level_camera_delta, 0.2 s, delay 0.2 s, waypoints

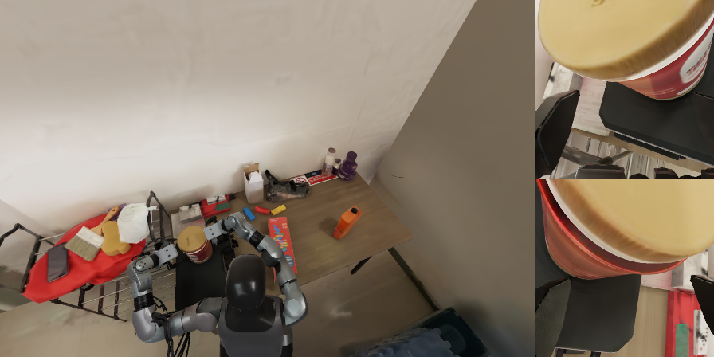R -235 864 429, -72 70 0, -43 -44 79, 82. L -358 870 357, 45 64 62, 45 43 -78, 82. Camera 1082, 1 75 66, 100 -1 0

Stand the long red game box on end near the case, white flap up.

R522511502499501499500 L502505480499500488500
